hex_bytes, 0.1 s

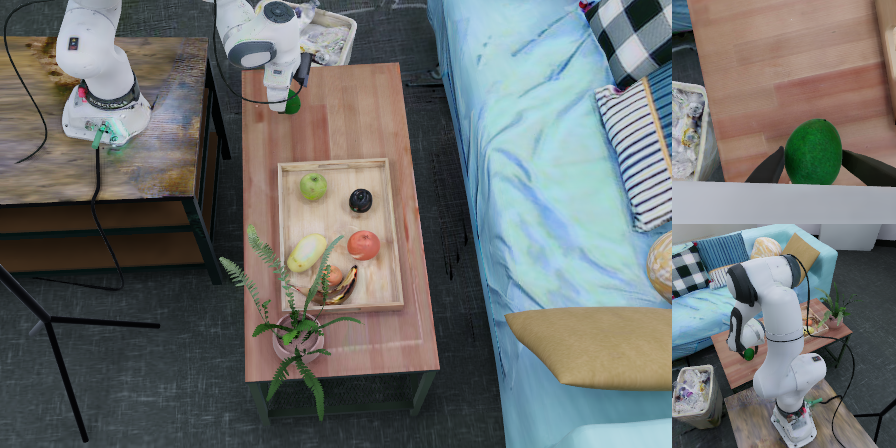R -128 1613 1199, -1 100 1, -14 1 -99, 68. Camera 1685, 0 89 46, 100 0 0

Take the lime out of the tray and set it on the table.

805804845800800800A93
